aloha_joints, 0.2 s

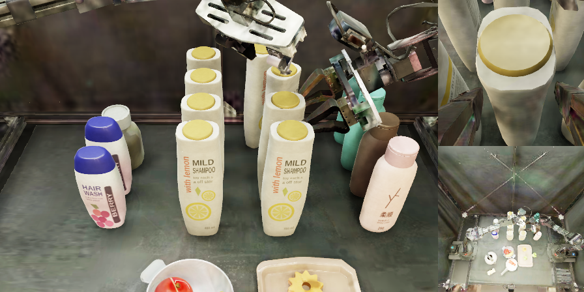R joints -55 -7 39 77 50 -107, 212 -120 182, -5 87 -50, 100 4 -3, 48. L joints 19 26 -34 19 65 -34, 256 -73 256, 47 -39 -79, 64 76 0, 51. Camera -303 -12 577, 75 2 -66, 1 -100 -1
[0.333, 0.462, -0.592, 0.340, 1.129, -0.597, 0.98, -0.967, -0.122, 0.686, 1.350, 0.866, -1.868, 0.91]

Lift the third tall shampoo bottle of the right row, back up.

[0.335, 0.468, -0.597, 0.339, 1.127, -0.594, 1.00, -0.972, -0.129, 0.687, 1.340, 0.866, -1.858, 0.90]
